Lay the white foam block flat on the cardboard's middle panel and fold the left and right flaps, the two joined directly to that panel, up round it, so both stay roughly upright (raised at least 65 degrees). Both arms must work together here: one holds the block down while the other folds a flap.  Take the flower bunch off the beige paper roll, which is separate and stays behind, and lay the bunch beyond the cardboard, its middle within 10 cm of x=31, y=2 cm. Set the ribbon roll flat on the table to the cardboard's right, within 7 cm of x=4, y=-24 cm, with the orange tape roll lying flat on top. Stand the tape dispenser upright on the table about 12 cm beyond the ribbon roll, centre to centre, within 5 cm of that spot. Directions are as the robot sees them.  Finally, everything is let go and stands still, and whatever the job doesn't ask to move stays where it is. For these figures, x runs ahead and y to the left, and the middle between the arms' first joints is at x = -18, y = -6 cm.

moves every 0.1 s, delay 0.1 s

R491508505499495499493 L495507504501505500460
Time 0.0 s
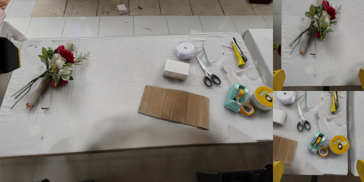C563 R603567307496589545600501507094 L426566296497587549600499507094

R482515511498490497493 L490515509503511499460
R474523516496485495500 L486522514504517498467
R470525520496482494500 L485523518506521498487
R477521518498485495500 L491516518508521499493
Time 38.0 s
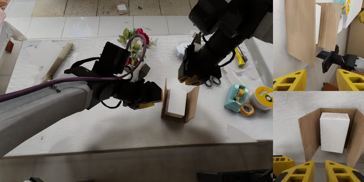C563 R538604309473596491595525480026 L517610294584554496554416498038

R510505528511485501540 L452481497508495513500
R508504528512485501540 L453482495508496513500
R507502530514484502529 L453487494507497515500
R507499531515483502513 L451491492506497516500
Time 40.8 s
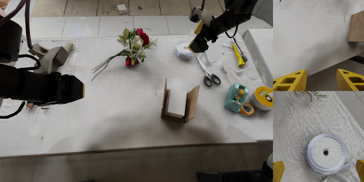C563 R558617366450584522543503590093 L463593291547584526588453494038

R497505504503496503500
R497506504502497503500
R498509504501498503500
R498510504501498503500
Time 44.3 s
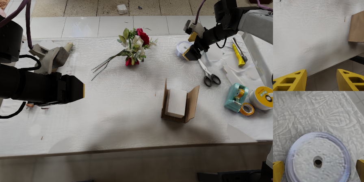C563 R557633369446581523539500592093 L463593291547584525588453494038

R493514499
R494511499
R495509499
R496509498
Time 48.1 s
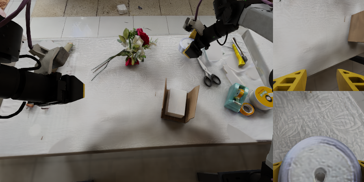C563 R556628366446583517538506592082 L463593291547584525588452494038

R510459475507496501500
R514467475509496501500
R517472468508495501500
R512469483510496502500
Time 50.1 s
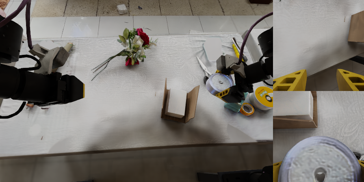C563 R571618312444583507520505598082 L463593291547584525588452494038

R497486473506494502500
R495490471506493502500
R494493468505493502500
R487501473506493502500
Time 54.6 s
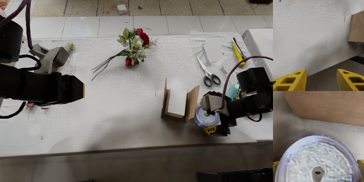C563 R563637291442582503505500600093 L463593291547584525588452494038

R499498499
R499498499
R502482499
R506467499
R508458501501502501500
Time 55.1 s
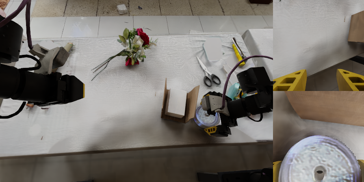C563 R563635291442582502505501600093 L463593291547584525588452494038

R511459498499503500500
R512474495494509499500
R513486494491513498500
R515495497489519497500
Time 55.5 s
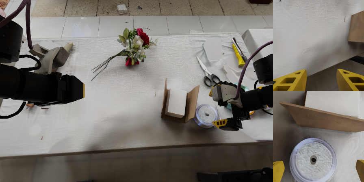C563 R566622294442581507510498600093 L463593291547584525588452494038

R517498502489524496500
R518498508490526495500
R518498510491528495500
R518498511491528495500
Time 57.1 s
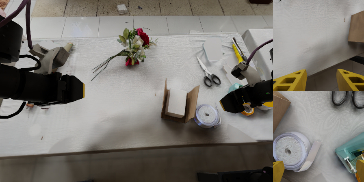C563 R583620302472594518589518541093 L463593291547584525588452494038

R521501511491530494500
R521501510491530494500
R521502510491530494500
R522502509491529494500
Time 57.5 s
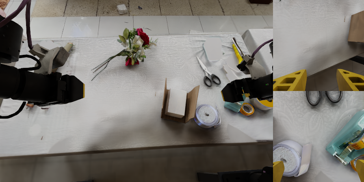C563 R587619305481597515598516514093 L463593291547584525588452494038

R522502509491529493500
R522501509491529493500
R521501508491528493500
R518502505493522495500
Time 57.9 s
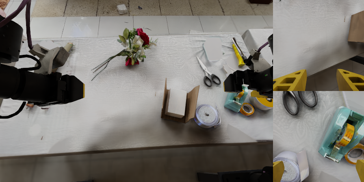C563 R591618308489599511598512487093 L463593291547584525588452494038

R517503503494520495500
R515503502494518495500
R515502505494518495500
R516502506494518495500
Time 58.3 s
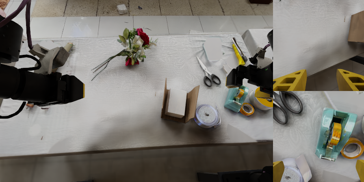C563 R594618309494600506595508469093 L463593291547584525588452494038

R516503505494518495500
R515503503494515495500
R512503501496511496500
R510503500497507496500
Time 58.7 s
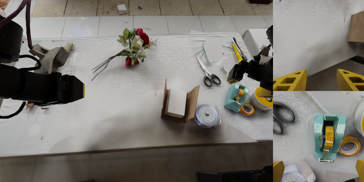C563 R596618311497600502589504455093 L463593291547584525588452494038

R509504499498504497500
R509504500499503497500
R508504501499502497500
R508504501499502497500
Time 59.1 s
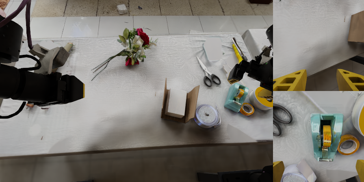C563 R597618311498600501588503452093 L463593291547584525588452494038

R507503501
R505502501
R503501501
hold
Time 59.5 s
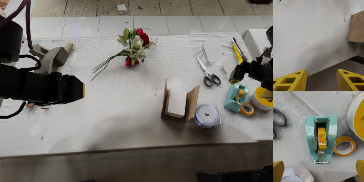C563 R599619311500600500587500451093 L463593291547584525588452494038

hold
hold
hold
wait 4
R499512499500500500474
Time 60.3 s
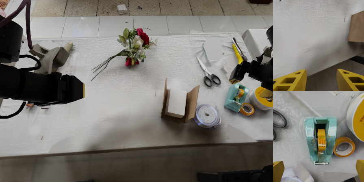C563 R599619311500600500587500450093 L463593291547584525588452494038

R499521498500500500474
R499525497499500500486
R499526496
R500522499
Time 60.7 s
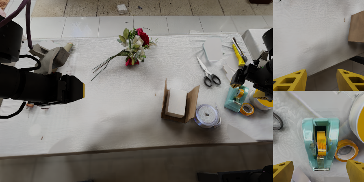C563 R599624311500600500587500450068 L463593291547584525588452494038

R500520498
R500517498
R499515498
R499513498
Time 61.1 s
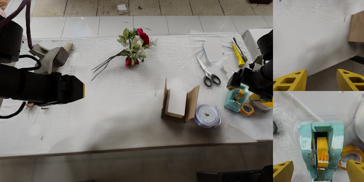C563 R599629311500600501587500450068 L463593291547584525588452494038

R499513497
R499514496
R499514495
R499511495
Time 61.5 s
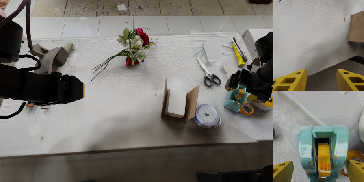C563 R599631311500600501587500450068 L463593291547584525588452494038

R499507495
R499505496
R499505495
R499505494
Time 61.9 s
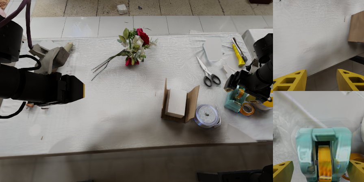C563 R599633312500600502587501450068 L463593291547584525588452494038

R499505494
R499504494
R500502496
R500501498
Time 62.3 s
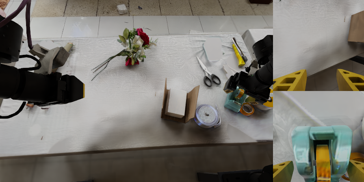C563 R599634310500600501587500450068 L463593291547584525588452494038

hold
hold
R500500499500500500491
R500500500500500500491
R500500500500500500482
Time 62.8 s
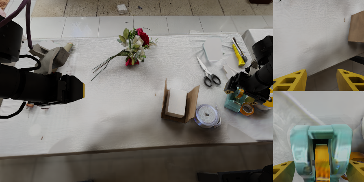C563 R599634310500600500587500450062 L463593291547584525588452494038

R500500500500500500482
R500500501500500501482
R499500501501500501482
R499500501500500501491
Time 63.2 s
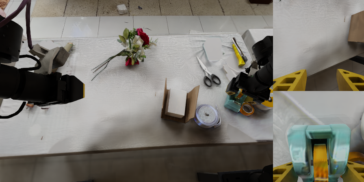C563 R599634310501600500587499450052 L463593291547584525588452494038

R499500501501500501491
R499500501500500501491
hold
R499484507
R499468513
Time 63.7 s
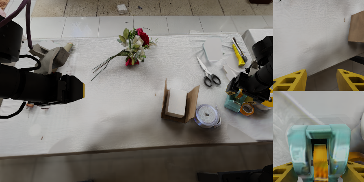C563 R599634310501600500587499450052 L463593291547584525588452494038

R495454519501497500490
R492446523502494500490
R482460516500487500490
R473476509497480500490
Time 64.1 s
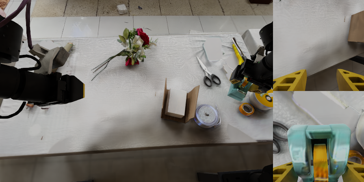C563 R598622318500600503587502451052 L463593291547584525588452494038

R466491503496475499490
R464496503496472499490
R464496508499471499490
R464494512501471500490
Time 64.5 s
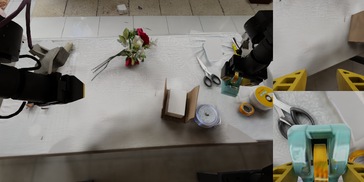C563 R588621320500600499596500472052 L463593291547584525588452494038

R464494514502470500490
R464494514502470500490
R464494513502470500490
R464494513502470500490
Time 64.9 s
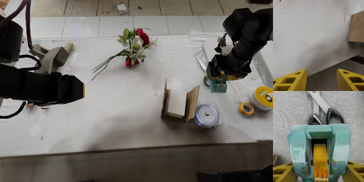C563 R576623324500600498600500500052 L463593291547584525588452494038

R465494512502470500490
R465494512502470500490
R471501510502474500490
R476506508501478500490
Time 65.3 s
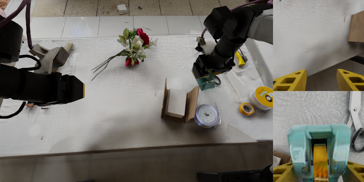C563 R565624327500600499596500527052 L463593291547584525588452494038

R486505505501485500490
R491506506502491500490
R494505507504494501490
R494506507504495501490
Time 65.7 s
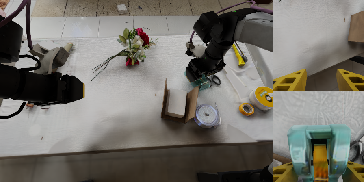C563 R561629328501600497592500539052 L463593291547584525588452494038

R495505503503496500490
R496505502502496500490
R496505502502497500490
R496505502502497500490
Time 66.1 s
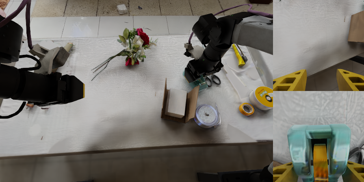C563 R561631329500600499592500540052 L463593291547584525588452494038

R497504501501497500490
R497504501501497500490
R497505501501497500490
R497504501501497500490
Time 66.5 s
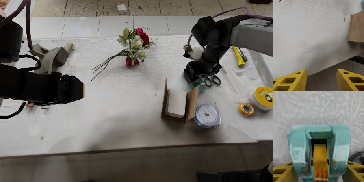C563 R561634329500600499592500540052 L463593291547584525588452494038

R497503500501497500490
R497503499501497499490
R497503499500497499490
R497503499500497500490
R497503499500497500490
R497503499500497500490
R498503499
R497503499
R497502499
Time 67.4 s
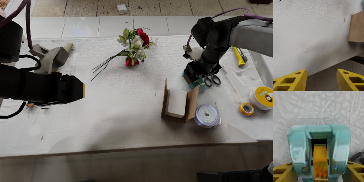C563 R561634329501600499591500541052 L463593291547584525588452494038

R498502499
R498502499
R498502499
R497502499
R497502499
R497502499
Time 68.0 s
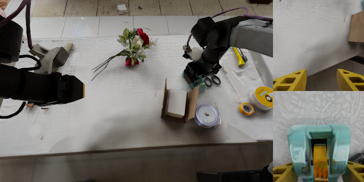C563 R561634329501600500591499542052 L463593291547584525588452494038

R497502499500500500516
R497502499500500500516
R497501499500500500512
R501498500
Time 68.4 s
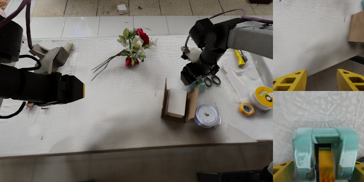C563 R560635329501600501590499544066 L463593291547584525588452494038

R503496500
R503496500
R503496500
R502496500
R502481499
R501465499
R501447500
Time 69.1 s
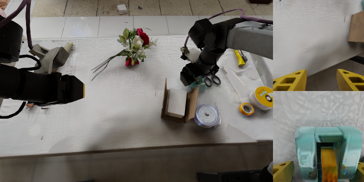C563 R560634329501600499590499544067 L463593291547584525588452494038

R501436500
R508443493502504501500
R515454486502507500500
R526471477504513500500
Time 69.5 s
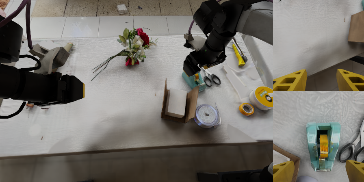C563 R559620330500600501590500544067 L463593291547584525588452494038

R534484475506518500500
R540492473508522499500
R539492481512524500500
R528491493513519500500
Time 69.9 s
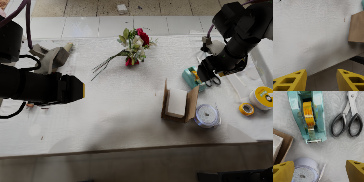C563 R569616319500600501596499529067 L463593291547584525588452494038

R528491494514519499500
R531493493514520499500
R527495493512517499500
R531493492512519498500
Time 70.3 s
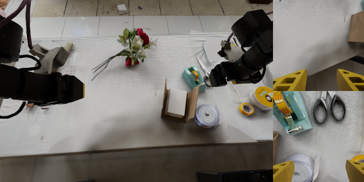C563 R578615313501600509599498510067 L463593291547584525588452494038

R532493492514520498500
R528495492511517498500
R532495490512519498500
R533497490513520498500
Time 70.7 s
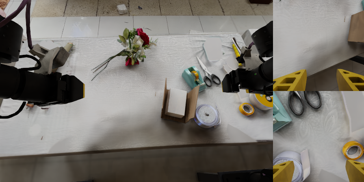C563 R587615308504599515600497493067 L463593291547584525588452494038

R530499491511517498500
R530504492511517497500
R527509496512516497500
R528514493511516497500
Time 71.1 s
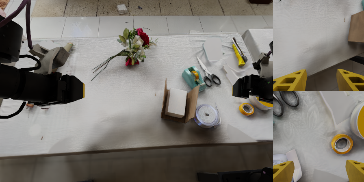C563 R595617302507598520597498477067 L463593291547584525588452494038

R522508498510513497500
R518505504510510497500
R516505506510508497500
R515507503509508497500
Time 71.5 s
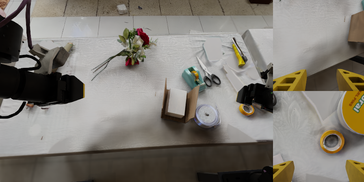C563 R601622298510597523594499466067 L463593291547584525588452494038

R514505503508507497500
R512502506508506497500
R512501506508506497500
R512501505508506497500
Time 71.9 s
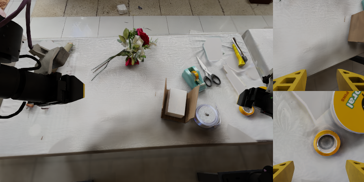C563 R603625297511596525592500461067 L463593291547584525588452494038

R512501504507506497500
R511500504507505497500
R509498506506504497500
R508497506506504497500
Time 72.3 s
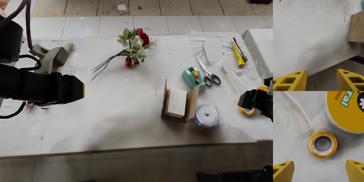C563 R605627296512596526591500458067 L463593291547584525588452494038

R507496506506503497500
R507496506505503497500
R507496505505503497500
R507496505505503497500
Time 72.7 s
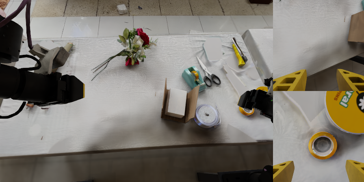C563 R605627296512596527591501458067 L463593291547584525588452494038

R506496504504502497500
R504498503503502498500
R502499502
hold
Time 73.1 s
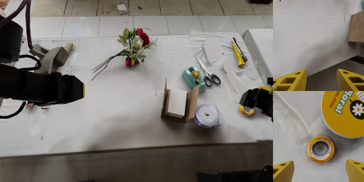C563 R606626298515594530590500456067 L463593291547584525588452494038

hold
hold
hold
R500509501
R501517502
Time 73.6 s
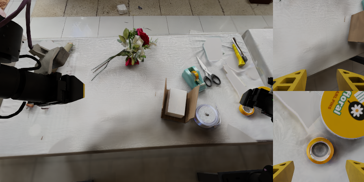C563 R607626298515594531589500455067 L463593291547584525588452494038

R501519503
R501518505
R501515507
R501513506
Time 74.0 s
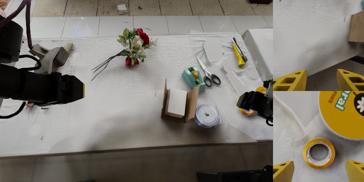C563 R607631298515594530589500455067 L463593291547584525588452494038

R501511504
R501509504
R500510504
R500511503
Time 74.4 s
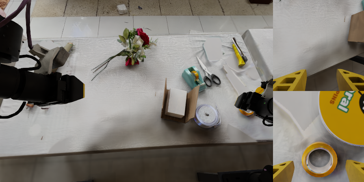C563 R608634299516594531589500454067 L463593291547584525588452494038

R500512502
R500509502
R499506502
R499504501
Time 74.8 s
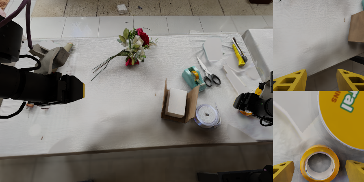C563 R608637299516594531589500454067 L463593291547584525588452494038

R499504500
R499504499
R499504499
R499503499
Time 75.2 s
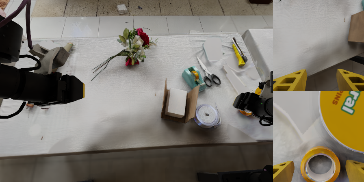C563 R608637299516594531589500454067 L463593291547584525588452494038

R499502499
hold
hold
R499501500500499501495
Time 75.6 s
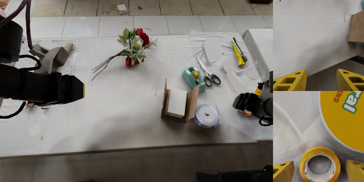C563 R608637299516594531589500455067 L463593291547584525588452494038

R499501500500499501495
R499501500500500500492
R499500500500500500492
R499500500500500500492
